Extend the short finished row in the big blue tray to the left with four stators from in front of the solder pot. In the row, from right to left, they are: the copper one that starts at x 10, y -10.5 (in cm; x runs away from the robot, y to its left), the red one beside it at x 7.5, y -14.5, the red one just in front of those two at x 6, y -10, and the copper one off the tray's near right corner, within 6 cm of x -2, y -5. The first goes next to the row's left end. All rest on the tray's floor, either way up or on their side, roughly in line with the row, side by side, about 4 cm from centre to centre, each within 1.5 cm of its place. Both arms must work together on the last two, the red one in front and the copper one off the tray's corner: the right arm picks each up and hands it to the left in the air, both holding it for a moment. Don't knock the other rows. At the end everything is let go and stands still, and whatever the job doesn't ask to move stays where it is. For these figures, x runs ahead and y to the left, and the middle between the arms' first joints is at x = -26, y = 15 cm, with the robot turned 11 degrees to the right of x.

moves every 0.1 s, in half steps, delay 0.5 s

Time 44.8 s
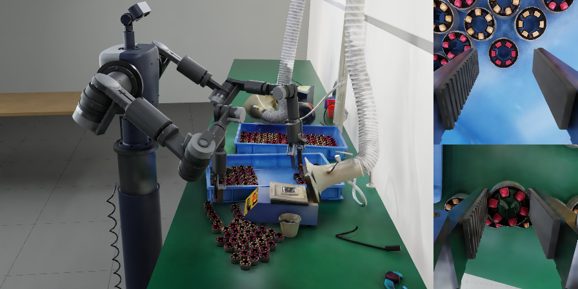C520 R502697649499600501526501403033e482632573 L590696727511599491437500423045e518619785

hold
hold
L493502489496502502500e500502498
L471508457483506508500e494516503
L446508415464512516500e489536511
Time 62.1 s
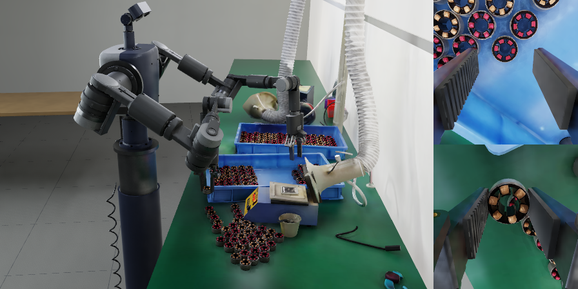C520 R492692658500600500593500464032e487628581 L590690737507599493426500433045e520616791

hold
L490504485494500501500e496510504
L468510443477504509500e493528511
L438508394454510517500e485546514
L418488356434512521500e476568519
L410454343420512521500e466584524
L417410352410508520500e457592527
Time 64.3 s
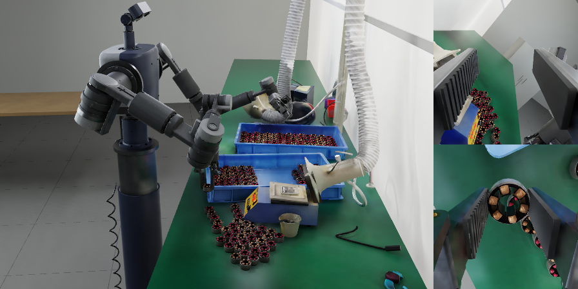C520 R492690659500600501593500464033e489625581 L567627699498495400426433505045e495656803

R537458582528542517500e498520522
R549442599535554524500e497528528
R564424608542562534500e496532535
R580406610547568541500e494532537
R595392600552572549500e494534539
R608382583554572556500e492536539
R619378559557570562500e490534539
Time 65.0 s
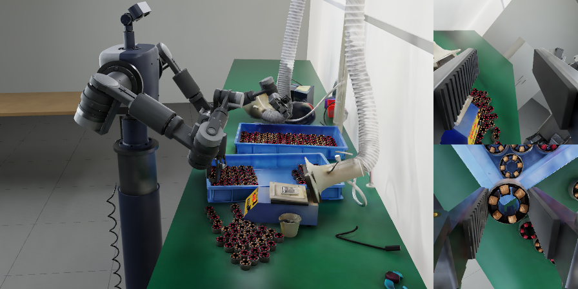C520 R498683672493598517580516443032e489628584 L567627699498495400426433505045e495656803

R628378534560566566500e490532539
R631388506558562568500e490530535
R631402480556554568500e490526533
R622422460553546563500e491524529
R607442452548538557500e490522523
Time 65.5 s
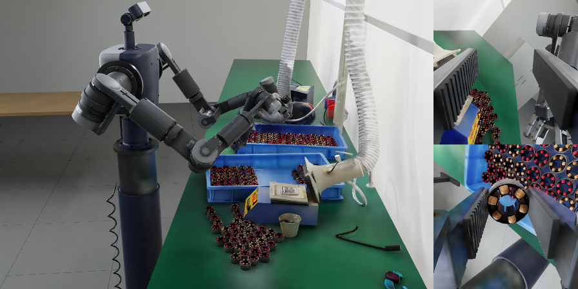C520 R522656696481572566515569429032e487635594 L567627699498495400426433505045e495656803

R587462450541530548500e490518519
R564478459532520535500e494514515
R537490474518512518500e495508509
R515496490507504507500e498504504
hold
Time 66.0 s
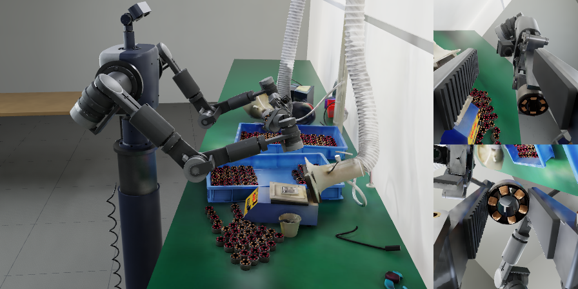C520 R555630694495521598442579480032e485642602 L567627699498495400426433505045e495656803

hold
hold
hold
L499500492
L498500482
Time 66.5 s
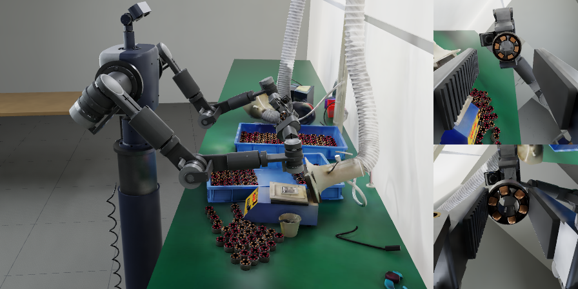C520 R567626686506502600425566503032e484644604 L567627699498495400426433505045e495656803

L498500478
L497498476
L497500476
L495500474
L497500474
L497498474
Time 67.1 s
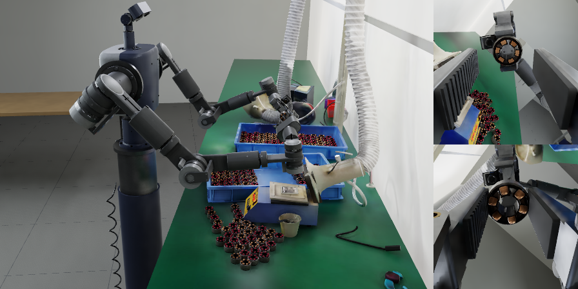C520 R567626687506502600424565503032e484644604 L568626698499494400426433505045e495656803

L497498476
L497498476
L498500484e505496506
L497500488e505496510
L499502490
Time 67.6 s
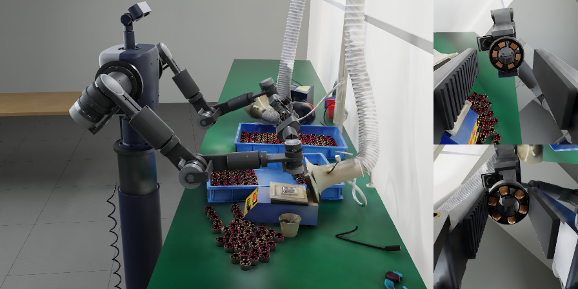C520 R567626687506502600424565503032e484644604 L567626692499494400426433505045e495656799

L499500494500500500481
L500500498500500500481
L500500500500500500486
L500500498500500500494
L500500500500500500494
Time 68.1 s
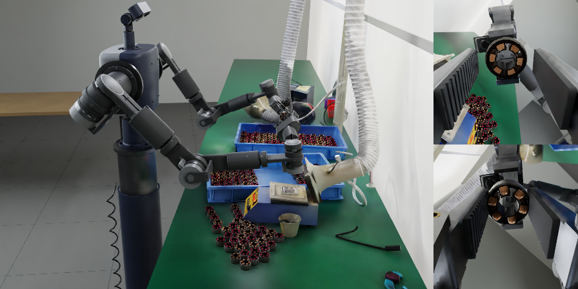C520 R567626687506502600424565503032e484644604 L567626687498494400426433505045e496656798

L500500500500500500494
L500500500500500500504
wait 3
R500500500500500500514
R500500500500500500514
R500500500500500500512
hold
hold
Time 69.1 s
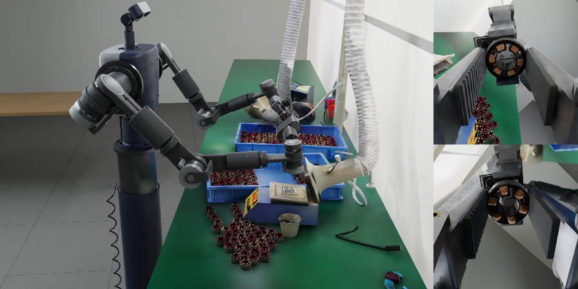C520 R567626686506502600424565503032e484644604 L567626687499494400426433505033e496656798

hold
hold
R499496494 L500496504
R499492488 L501492510
R498486486 L502488514
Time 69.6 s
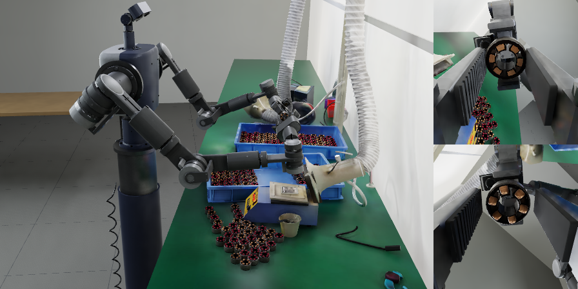C520 R567626686506502600424565503044e484644604 L567626687499494400426433505033e496656798

R500486484 L502486516
R500486482 L500486518
R500486482 L500486518
R500486482 L502486518
R500484482 L502486518
R501490490 L501490510
R502498496 L502496504
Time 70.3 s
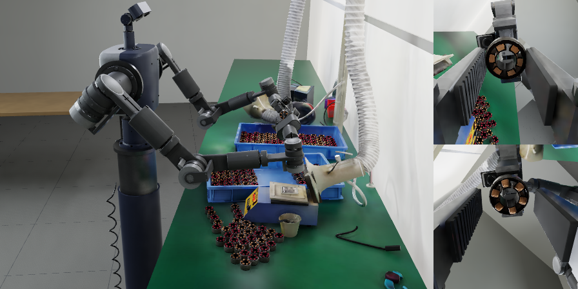C520 R566623684505501600424565503044e484644603 L567625689498495400426432505033e496655800

hold
hold
hold
hold
L497516494506502501500e506494499
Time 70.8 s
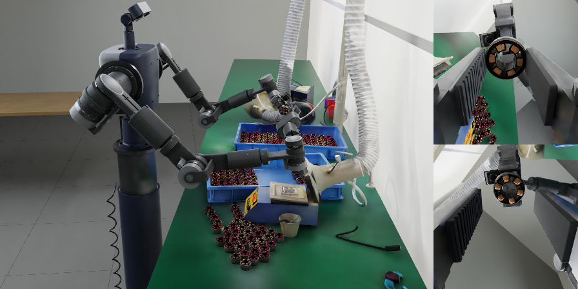C520 R566620681505501600424565503044e485643601 L567622692498495400426433505033e497655802

L496558478522506500500e516484498
L492612467542510497500e530470497
L493658473560514495500e540456496
L498694498574514492500e548444495
L513710543585512491500e550434495
L529706595593510488500e551426490
L550678643597508485500e549422489
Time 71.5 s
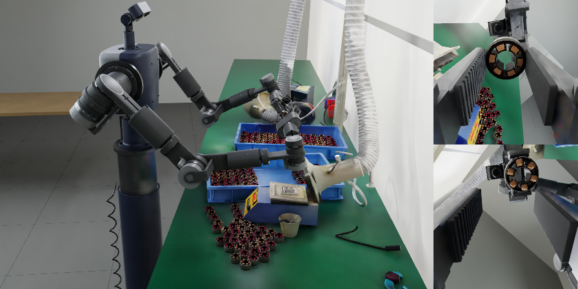C520 R566620681505501600424565503044e485643601 L567630690496506400426433499033e499652802

L568636680595502484500e543422489
L578586695587498482500e535428492
L575542685574496482500e527440493
L560510648557496486500e520454496
L538496590533498490500e512472497
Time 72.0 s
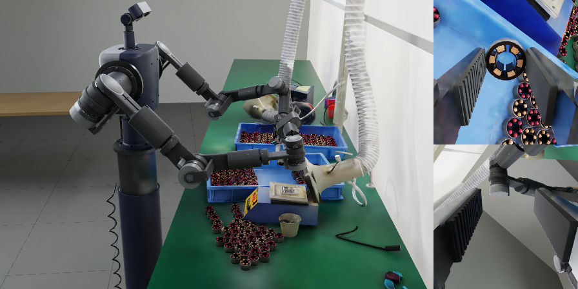C520 R566620681505501600424565503044e485643601 L570682702490573432420454462033e510637800

L516494534512498497500e504488500
L503498506
hold
hold
hold
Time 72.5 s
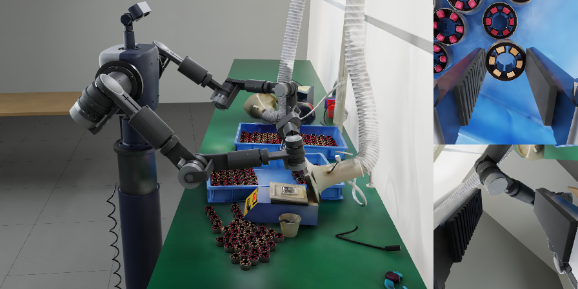C520 R566620681505501600424565503044e485643601 L586700745502600492418497443033e518622798

hold
L499506494500496500500
L499514490500490500500
L499520490500490500500
L501522492500494500500
L501524494
L504524496
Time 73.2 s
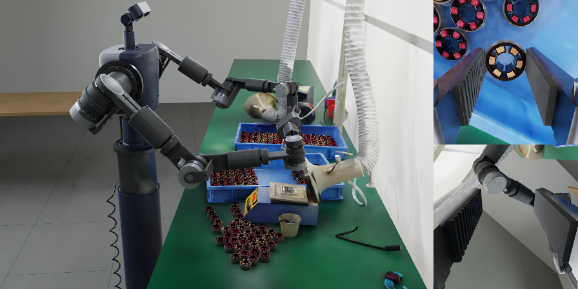C520 R566620681505501600424565503044e485643601 L588699748503600495418500442033e519621798

L506522497
L508518499
L508512499
L504508500
L502502500500500500514
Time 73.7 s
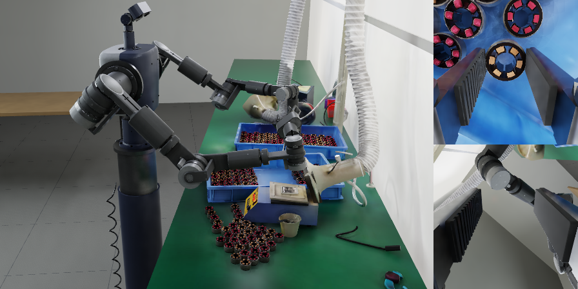C520 R566620681505501600424565503044e485643601 L588704746504600495422500437033e518622795

L500500500500500500506
hold
hold
hold
hold
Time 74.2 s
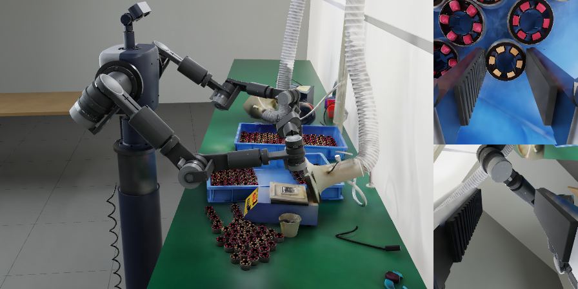C520 R566620681505501600424565503044e485643601 L590707746503600495422499437034e518621793

L500496500
L500488500
L500482500
L502478500
L502476500
L500474500
L500476500
L502476502
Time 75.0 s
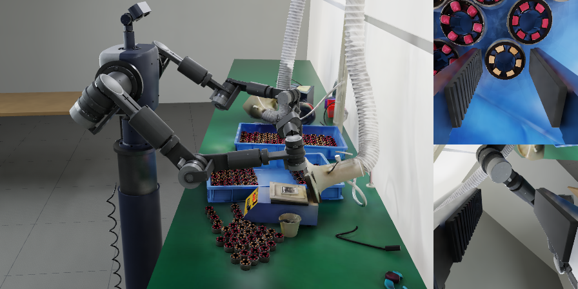C520 R566620681505501600424565503044e485643601 L590706746503600495422500438039e518621793

L502476500
L502474500
L500486500
L502496500
hold
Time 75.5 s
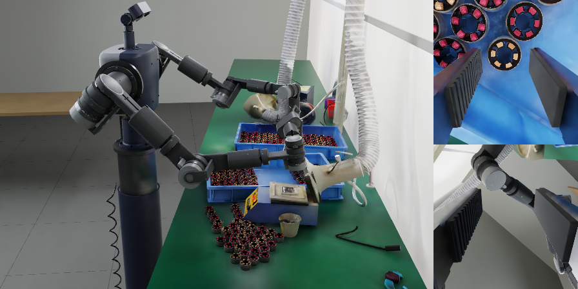C520 R566620681505501600424565503044e485643601 L589701746503600496422500438039e519619793

hold
hold
hold
hold
hold
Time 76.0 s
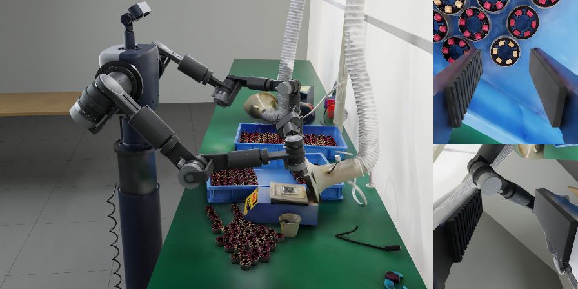C520 R566620681505501600424565503044e485643601 L590697746503600496422500438039e520617794

hold
hold
hold
hold
hold
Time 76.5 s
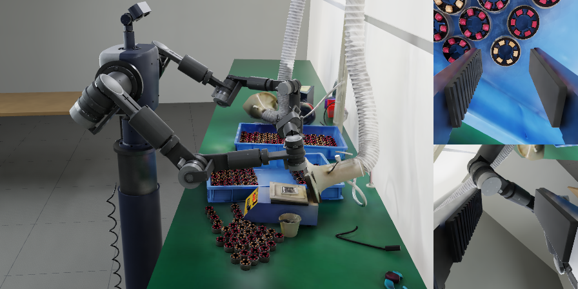C520 R566620681505501600424565503044e485643601 L590697746503600496422500438039e520617794

hold
hold
hold
hold
hold
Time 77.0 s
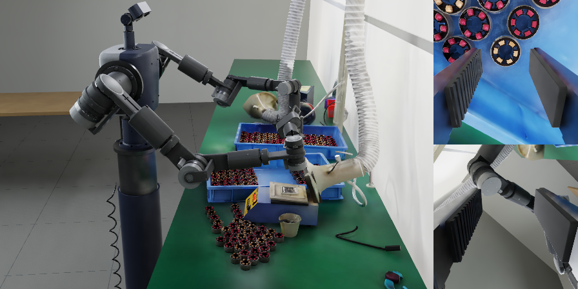C520 R566620681505501600424565503044e485643601 L590697746503600496422500438039e520617794

done
